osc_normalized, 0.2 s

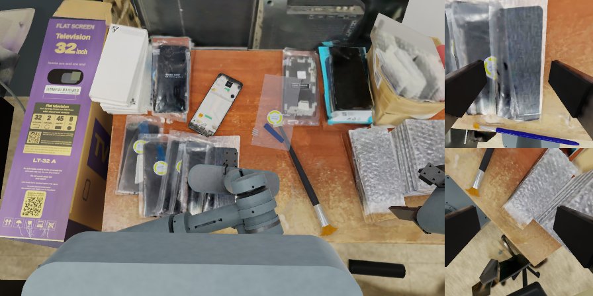R 348 -362 155, 16 19 -97, 76 -66 0, 88. L 394 -9 40, 23 12 -96, -5 -99 -14, 77. Camera 190 -12 927, 30 1 -95, 2 -100 0

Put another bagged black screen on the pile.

[0.000, 0.000, 0.000, 0.000, 0.000, 0.000, -1.00, -0.005, 0.011, -0.054, 0.001, 0.002, -0.001, -0.73]
